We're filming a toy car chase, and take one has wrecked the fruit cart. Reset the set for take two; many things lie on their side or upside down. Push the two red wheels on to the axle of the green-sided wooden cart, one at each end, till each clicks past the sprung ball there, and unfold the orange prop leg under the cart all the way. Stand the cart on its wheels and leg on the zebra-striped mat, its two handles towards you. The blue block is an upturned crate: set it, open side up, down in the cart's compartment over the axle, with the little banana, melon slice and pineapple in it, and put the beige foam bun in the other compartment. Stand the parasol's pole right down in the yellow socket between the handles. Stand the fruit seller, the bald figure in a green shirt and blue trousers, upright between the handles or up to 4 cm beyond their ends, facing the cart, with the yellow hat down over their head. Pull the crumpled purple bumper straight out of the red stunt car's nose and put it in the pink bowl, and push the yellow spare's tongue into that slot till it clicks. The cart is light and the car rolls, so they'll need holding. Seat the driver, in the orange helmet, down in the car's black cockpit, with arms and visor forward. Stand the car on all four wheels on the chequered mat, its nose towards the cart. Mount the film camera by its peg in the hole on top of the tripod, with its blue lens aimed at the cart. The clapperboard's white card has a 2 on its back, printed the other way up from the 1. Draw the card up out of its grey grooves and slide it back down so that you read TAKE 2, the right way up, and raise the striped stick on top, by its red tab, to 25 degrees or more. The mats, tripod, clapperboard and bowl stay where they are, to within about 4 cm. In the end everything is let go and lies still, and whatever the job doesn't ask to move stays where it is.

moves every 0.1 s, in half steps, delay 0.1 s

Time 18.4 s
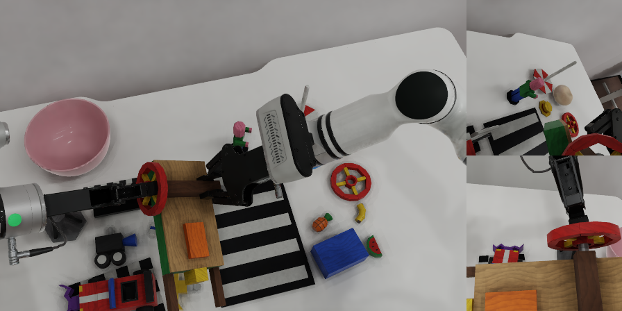C563 R488662321423564495481484597018e586607284 L472650315578550538561425475023e428605236

L510506502
L512508503
L510508502
L512508503
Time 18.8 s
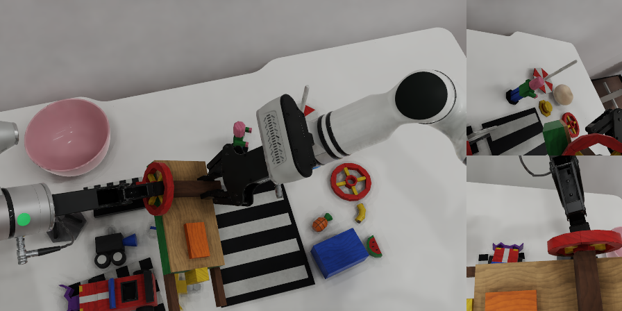C563 R489663321424565496481483597018e586607284 L473651316578551538561425475023e429605236

R496496499 L500500500
R495494497 L500500500
R495494497
R494496499
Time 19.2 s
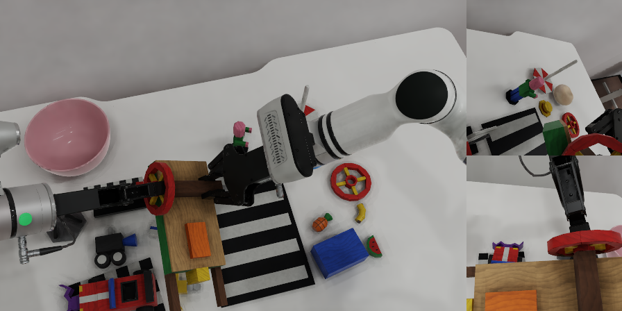C563 R489663321424565496481484597018e586607284 L474652316578550537561424475023e429605236

R494496499
R495496497 L502500500500500500514
R495494497 L502500500500500500509
R496496499 L500500500500500500505
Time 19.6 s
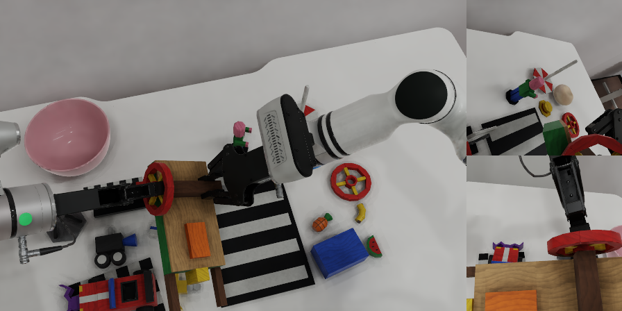C563 R488662321423564495480484597018e586607284 L474652316578550537561424475033e429605236

R505504505
R503502503
R503500503
R503500503
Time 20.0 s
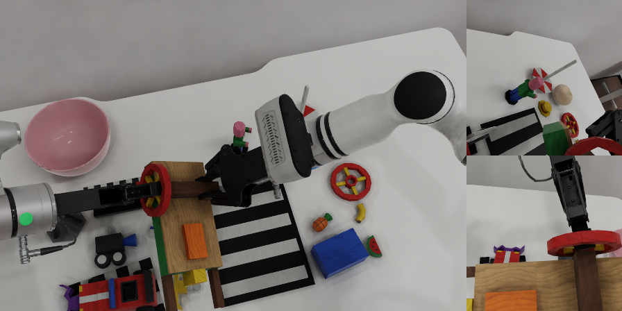C563 R488662321423564495480484597018e585607284 L474652316578550537560424475032e429605236

R503502503
L482490491
L463478483
L455474475
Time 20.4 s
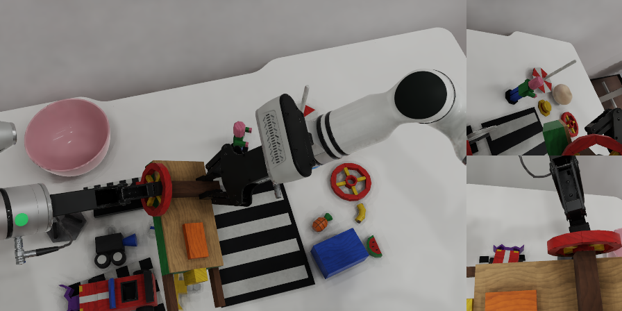C563 R488662321423564495480484597018e586607284 L472650315578550537560424475032e428605236

L461478474
L469484476
L474486481
L481490487
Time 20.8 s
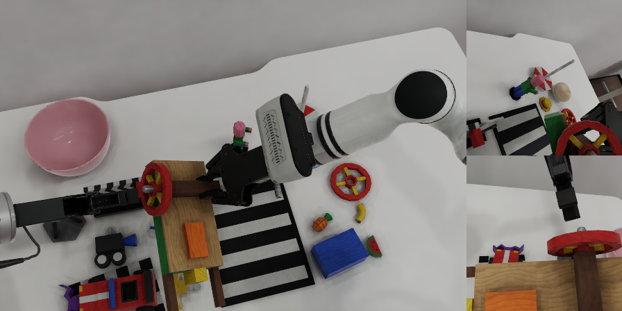C563 R488662321423564495480484597018e586607284 L465646311578550537561424475032e424603233

L484492488
L486494488
L488494489
L488494489
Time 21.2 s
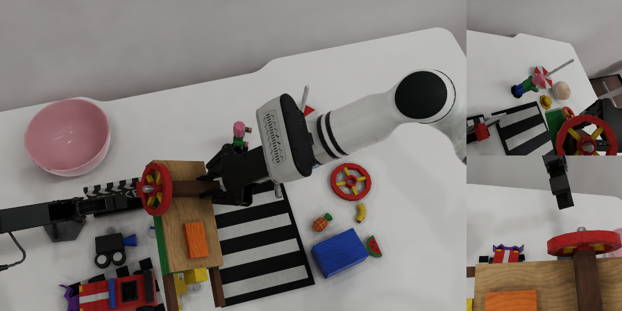C563 R488662321423564495480484597018e586607284 L462645308578550537561425475032e423602231

L488494489
L488494489
L494496492
L497498497
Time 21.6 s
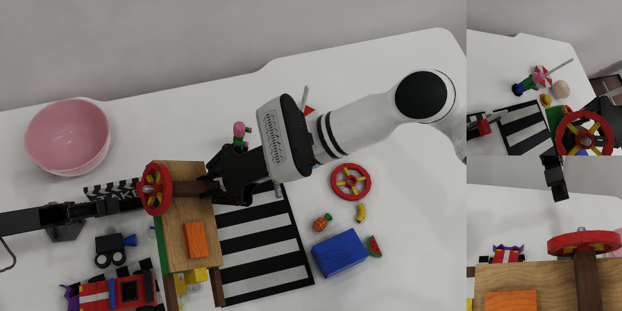C563 R488662321423564495480484597018e586607284 L460644307578550537561424475032e422601230

hold
hold
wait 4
R504494501493506502490 L504496499498496493482
R508490502487510503490 L507492498493494488482
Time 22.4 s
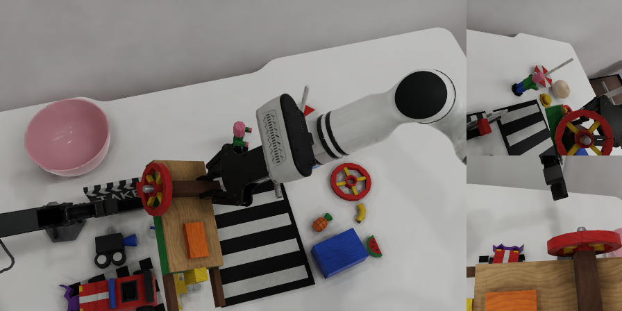C563 R489662321423564495482485597018e586607284 L460643307578549538560424476026e422601230

R512482503482514508490 L512492493487492478489
R516476504477516509490 L516488494486490474500
R519476505473518510490 L518486494485488470500
R519474505473518510490 L518486492483490469500
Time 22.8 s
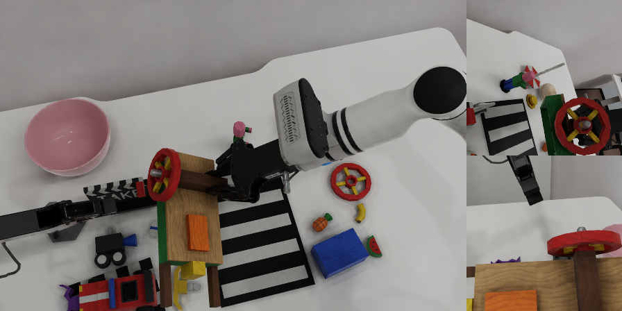C563 R492658322419559494493500600018e589608282 L462640306583539539547413487015e423603230

R520476503471518509490 L520490486481490469500
R520474503472518512490 L522488485481492469500
R520474501475518517490 L524492479481492469500
R521474497477518519490 L525494475481492469500
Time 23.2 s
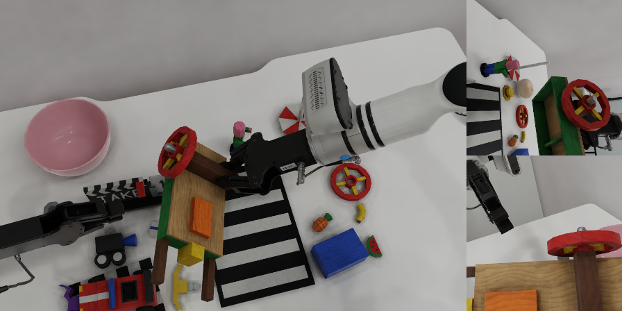C563 R496653323414550495506520598018e592609279 L466638303588525540527404502015e425605228

R518472492478518521490 L526494471479494468500
R515472487482516524490 L528494470478494470500
R516472483485516529490 L528492468478494472500
R517470481487516530490 L531492466478496472500
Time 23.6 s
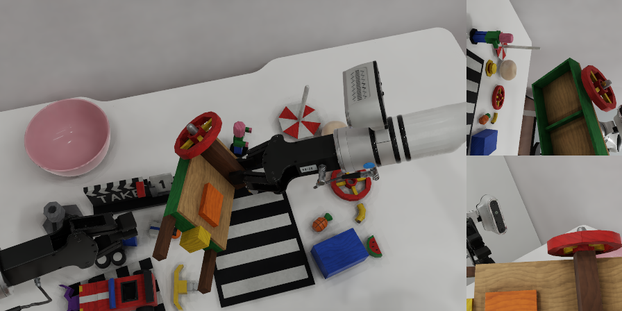C563 R500649321407537499512532594018e596613272 L471637297590514541508402517015e429609225

R515470473489516530490e513524437 L532494461478496472500
R513470470494514532490e511520437 L535496457478496474500
R508484477495508519490 L524500469485498484500
R504490483497504514490 L519502474490498489500
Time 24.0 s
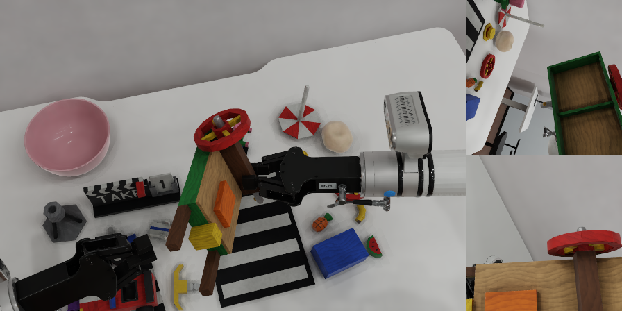C563 R504643317402518508514540591018e598618261 L477635290590504543489406532015e434614217

R502486482501504515490 L519502474488498489500
R502488482499506514490 L521502472490500491500
R501488486499504512490 L518500478492500492500
R500488490502502509490e509500488 L513500482493500494500
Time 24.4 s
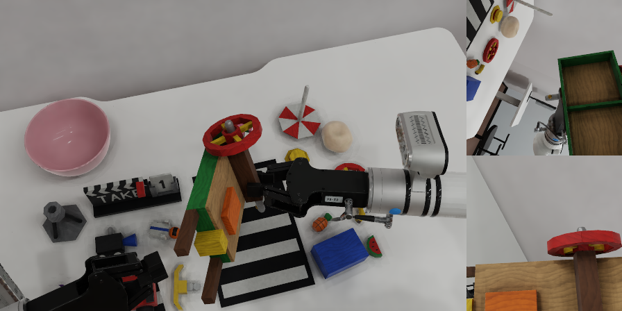C563 R505642314401510511514541590018e597619255 L480635285590501543483409538015e437616212

R502492492501502506490e513498491 L510502484495500495500
R502496490499502506490 L510502486495500495500
R500494490501502506490 L512502486495500495500
R498492489501502506490 L512502486495500495500
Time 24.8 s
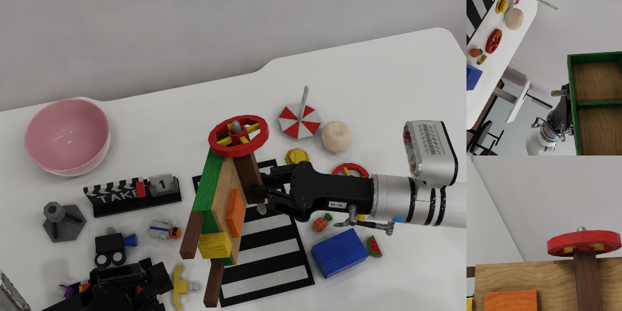C563 R506640313401505513514541590018e598619253 L482636282590500544480411541015e439616210

R500492492499502506490 L512500486495500495500
R497492495e511498498 L506500491e499498485
R497494497e512496503 L505500497e494496490
R497500497
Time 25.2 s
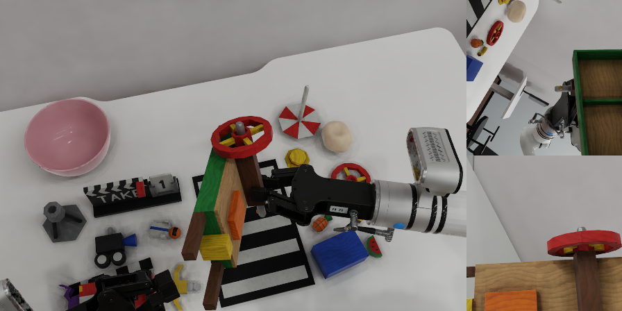C563 R506640312401503514514542590018e599620251 L483635280590498544477413543015e440617207

R497496497
R497496497
R499496498
hold
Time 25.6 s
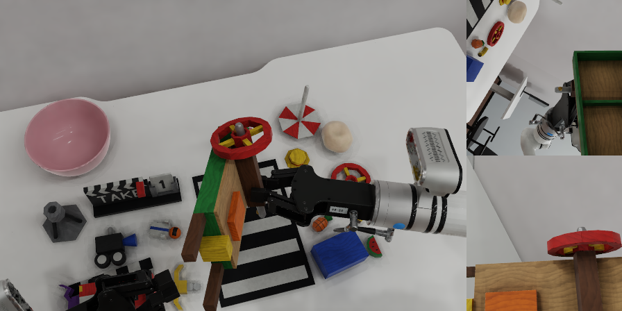C563 R506639312401502514514542590018e599619251 L483636280590498544477413544015e440617207

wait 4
L515502514
L530504528
L541504535498502500500
L539504532
L533502525
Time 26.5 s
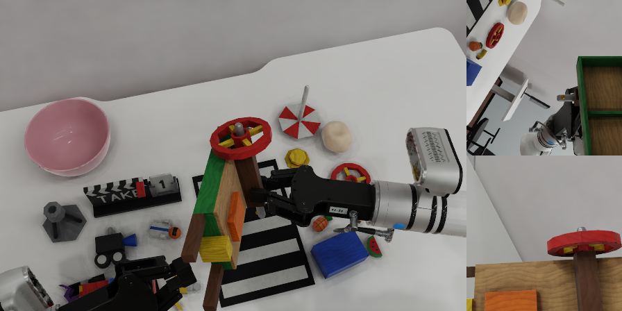C563 R506639311401502514514542590018e599619251 L489637286590499544477413544015e442618209

L529500517
L526500512e499500498
L522500510e495498497
L515500508
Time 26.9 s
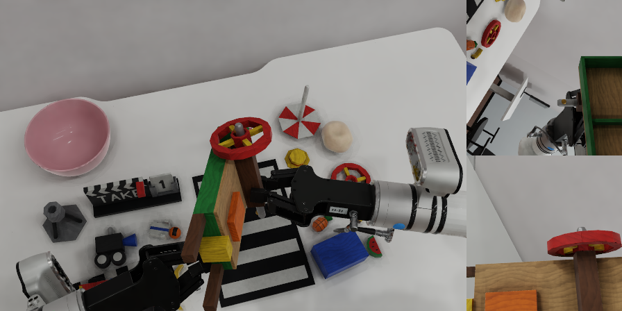C563 R506639311401502514514542590018e599619251 L495637289590499543477413544015e444618211

L509500506
L511500505
L513500505
L517498506
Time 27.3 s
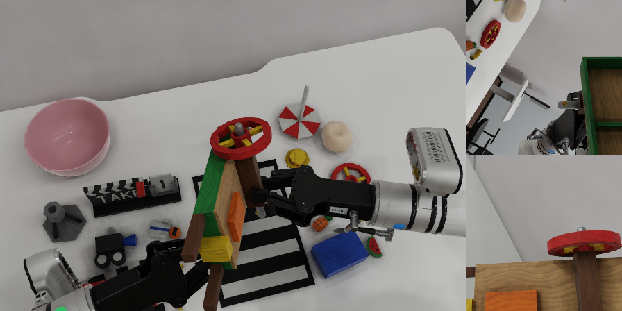C563 R506639311401502514514542590018e599619251 L496637290590499544478413544015e444618210

L515500506e491496496
L508500502e489496495
hold
hold
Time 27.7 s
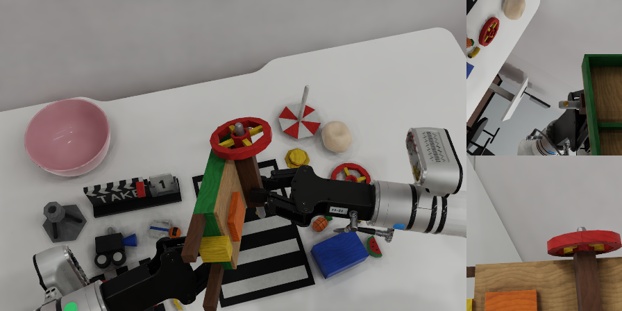C563 R506639311401502514514542590018e599619251 L498637291590499543477413544015e443618210

hold
L500500502500500500485
L500500502500500500485
L500500500500500500493
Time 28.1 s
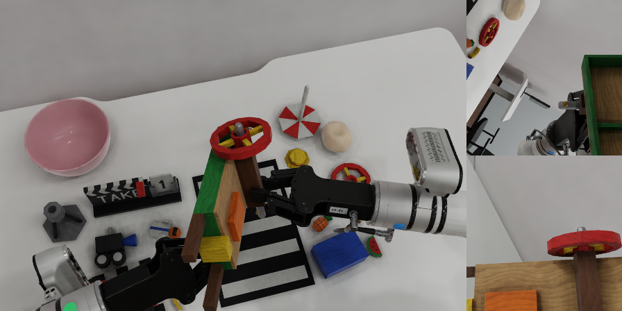C563 R506639311401502514514542590018e599619251 L498637291590499543477413544005e443618210

hold
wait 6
R500500500500500500514
R500500500500500500513
R500502500500500500511
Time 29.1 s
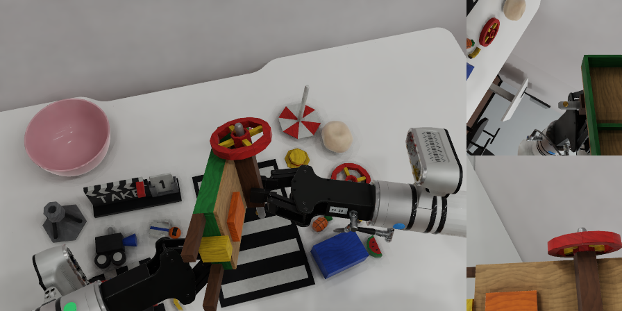C563 R506639311401502514514542590023e599619251 L498637291590499543478413545004e443618210

hold
hold
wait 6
R523498497
R549498493
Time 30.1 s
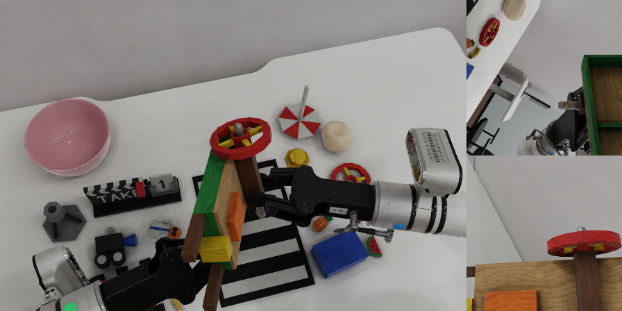C563 R506639311401502514513542590029e600619251 L498637291590499544477413544004e443618210

R563482495506498499500
R562466492513496497500
R540470495511496497500
R526460496513494497500 Le485494494
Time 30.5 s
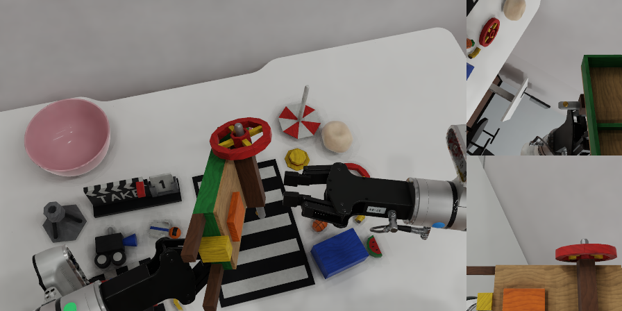C563 R518634310401503512512536593029e607616251 L498637291590499544477413544004e443618210

R520440495519490496500 L500498500e483492494
R519432496522490495500
R519432496526488494500 L490498516492502498496
R519430498530486495500 L482496531484504496496
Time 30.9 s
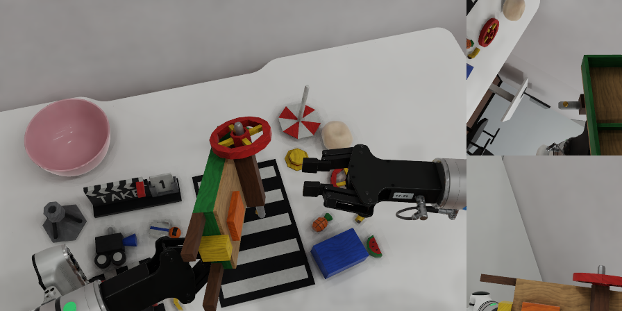C563 R521624309400504506507524597029e612613252 L498637292590499543477414546004e441617211

R515448499521490497500 L483494529488504499496
R507470506521490497500 L476494537484506498496
R502482511528486496500 L464492553475506494496
R501488513519490498500 L470492546482504498496
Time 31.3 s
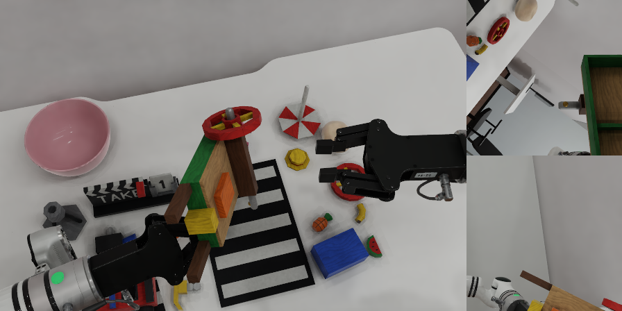C563 R523615309400506498499506600029e615610259 L494636298592502540476422558004e436614220

R493512519519490498500 L476490537478506499496
R485532529529486499500 L476488539468508494496
R477538534529484499500 L480484538466506496496
R478538532523486499500 L489484526464506497496
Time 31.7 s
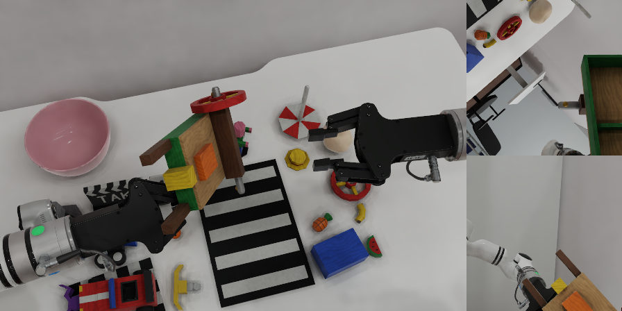C563 R521618314401508491490486598029e611608269 L489634306594505535476436573004e431609232

R487524518511492498500 L495490513482504500496
R491518510506494499500 L503486503482504500496
R491518510513492499500 L512484493469506499496
R492512508506496499500 L513484489473504502496
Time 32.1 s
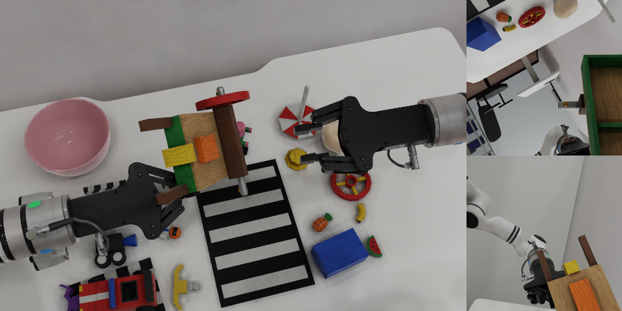C563 R519623318402510486483475595029e605605278 L490631308595509529478454586004e429605237

R498504501 L511488488481502502496
L509494490487502501496
L508496492489500502496
L505496495491500502496
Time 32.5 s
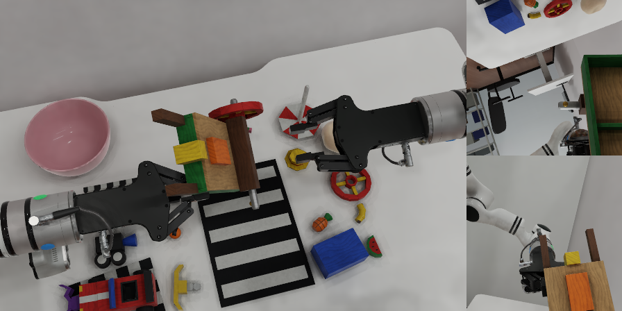C563 R518624319402510485482473595029e604604281 L493628305596513525480468593004e427605235

L505496495493500502496
L505496495491500502496
L506496491492500500496
L503500495494500501496
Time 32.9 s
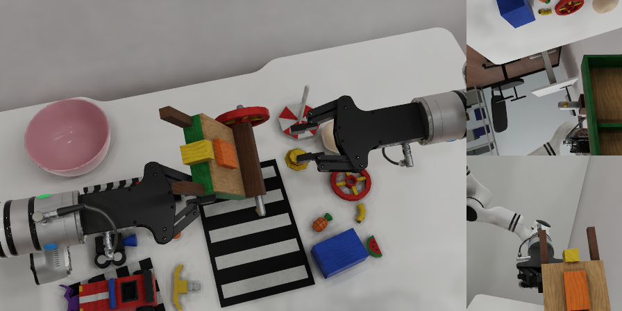C563 R518624319402510485482473595029e604604280 L495626303596514524481473594004e427605233

hold
hold
hold
hold
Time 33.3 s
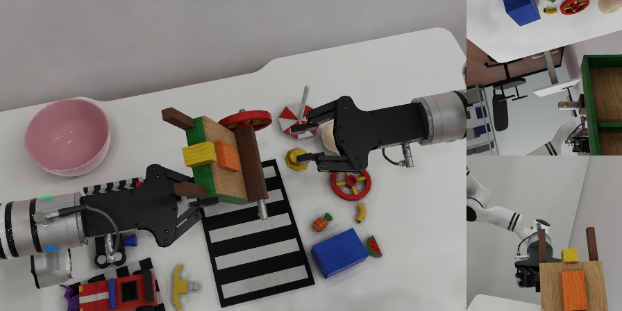C563 R518624319402510485482473595029e604604280 L495627303596515523481475595004e426605233

hold
hold
hold
hold
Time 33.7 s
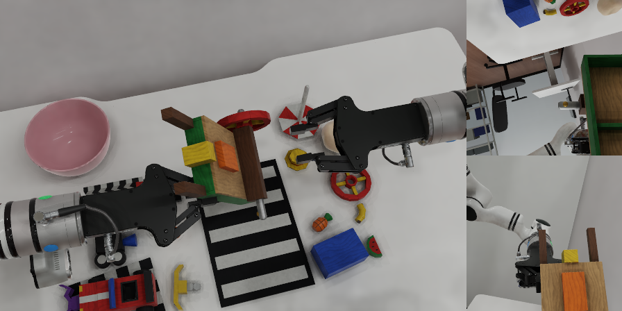C563 R518624319402510485482473595029e603604280 L495627303596515524481475595004e426604233

R479498495500498500513
R457494490499498498513
R446494487499498498508
R451494490
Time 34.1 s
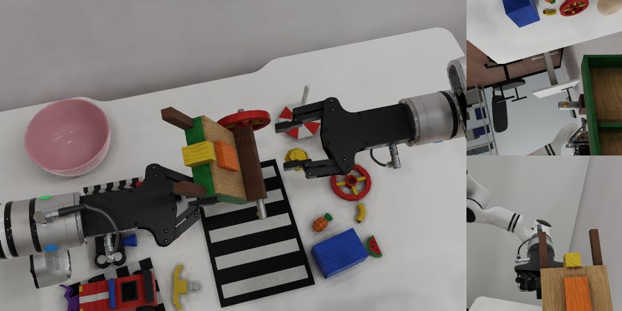C563 R513624317402511484482475595041e602605280 L495627303596515524481475595004e426604233

R461498492
R468498494
R472500495
R476502496
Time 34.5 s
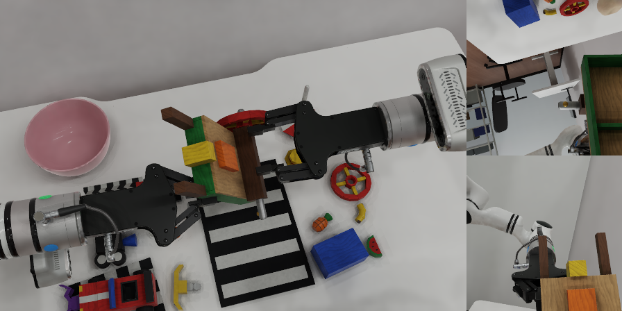C563 R505623316402511484481475595042e600607279 L495627303596515524481474595004e426604233

R480502497
R488500497
R488500497
R486502499
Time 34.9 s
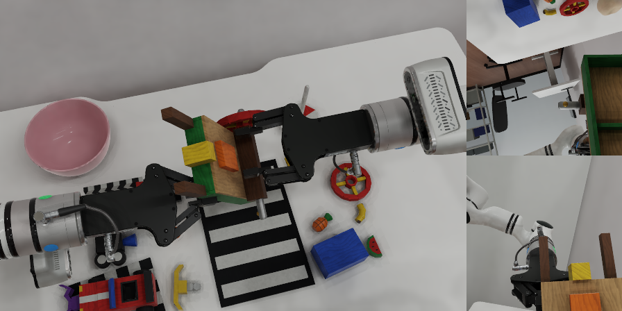C563 R502624315402511484481475595042e598608279 L495627303596515524481474595004e426604233

R484502498
R486500499
R490500498
R496500499
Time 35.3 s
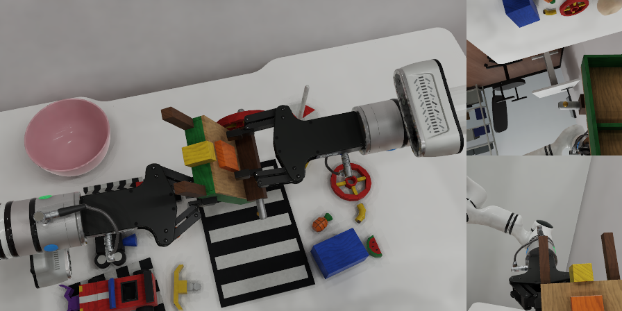C563 R500624315402511484481475595042e597609279 L495627303596515524481474595004e426604233

hold
hold
hold
R500500502500500500460
R500500502500500500460
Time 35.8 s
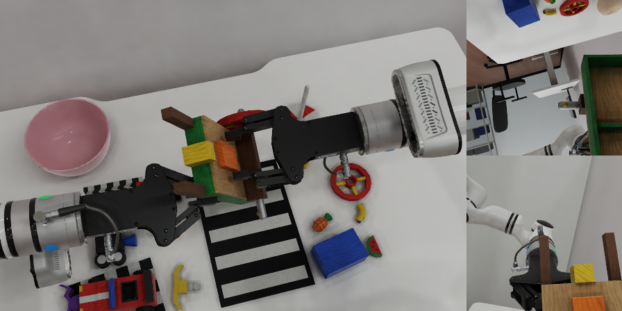C563 R499624315402511484481475595036e597609279 L495627303596515524481474595004e426604233

R500500502500500500471
R500500500500500500471
R500500500500500500471
hold
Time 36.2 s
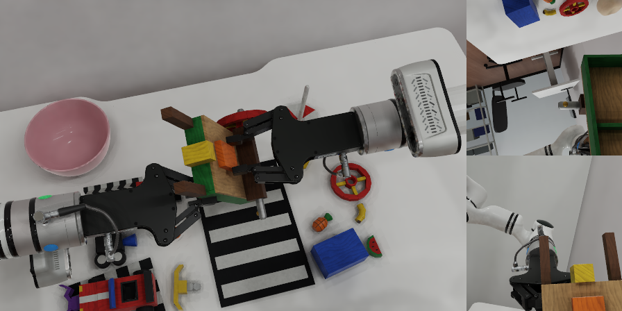C563 R499624315402511483481475595029e597609279 L495627303596515524481474595004e426604232

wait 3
R502498500502502492490 L500498500499498506496
R503496503505504487490 L498498500497496514496
R504496501508504483490 L496498499498496518496
R504498501507506481490 L497500497497494520496
R504496499507506479490 L497498497497494522496
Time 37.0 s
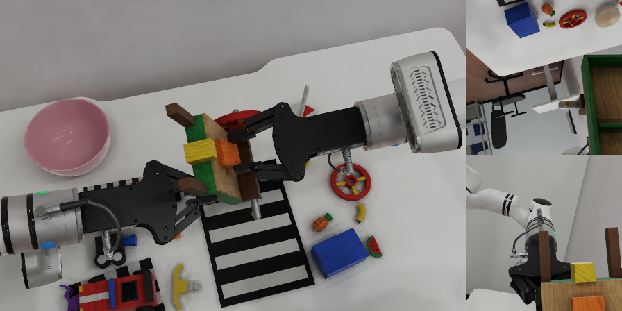C563 R500623315403521486481475595029e601607278 L495626303593525526480475595004e423602230

R504496499508506477490 L495498497496494524496
R504494501508506475490 L494496499496494526496
R504494501508506475490 L495496497496494526496
R504494501509506473490 L494496499497494528496
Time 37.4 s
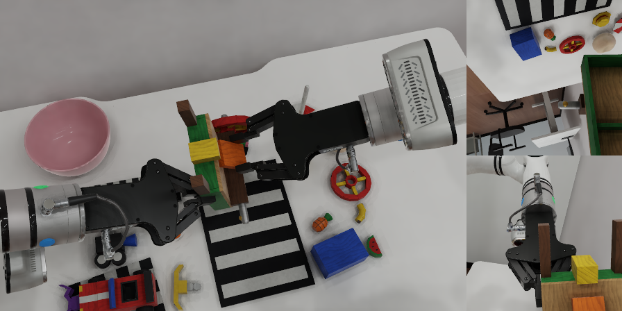C563 R501623315409540492481475595029e607602280 L494625303585543529480476595004e417596227

R504494501509506473490 L496496499497494530496
R503492503511506474490 L496494499497494530496
R504492501511506472490 L494494499497494528496
R504492501511506472490 L496494499497494528496
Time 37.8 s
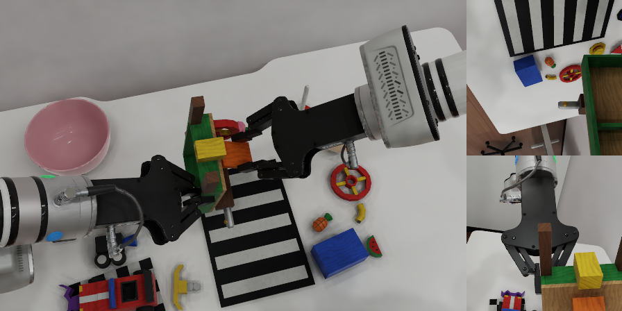C563 R502622314418557499482476595029e609594286 L493625302573561531480476595004e412587230

R503492503509506473490 L496494499497494528496
R503492503509506473490 L496494499497496528496
R503492503509506473490 L496494499497496528496
R501494502511504474490 L496496499497496528496
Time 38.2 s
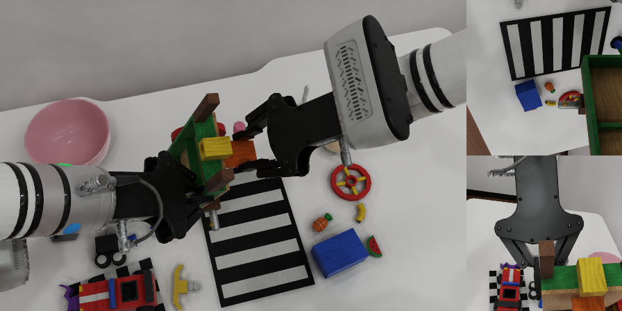C563 R502621314429570505482476595029e607584294 L493623302561573531480476595004e410577236

R501494502508504475490 L496496499498496526496
R501494502508504477490 L498496500498496524496
R503494503507504479490 L498494501498496524496
R501494504507504481490 L498496501497496522496
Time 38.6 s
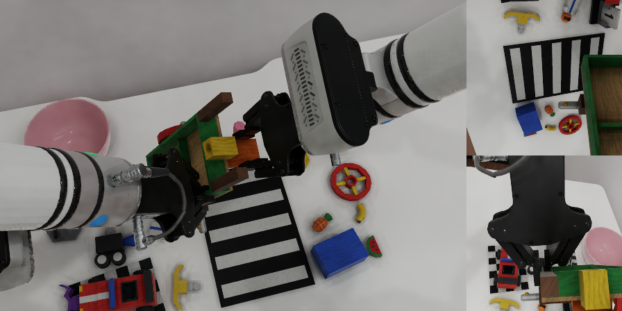C563 R503620314442581510481475595029e599575301 L493623301546583531480476595004e412568246

R501494504504504483490 L498496501498496518496
R499496504502502490490 L496498501500498510496
L496502501
L496504499
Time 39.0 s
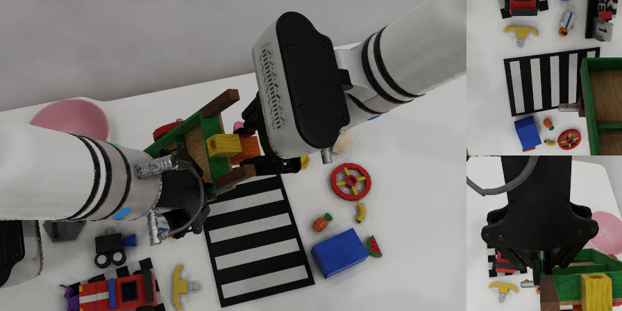C563 R503619314450586513481474595029e593569304 L493621302538587531480475595004e416562252

L496504499
L496504499
L496504499
L496504499
L496502499
R500498500502500500514 L496502499
R500498500502500500513 L496502499
R500500500500500500512
L507494506
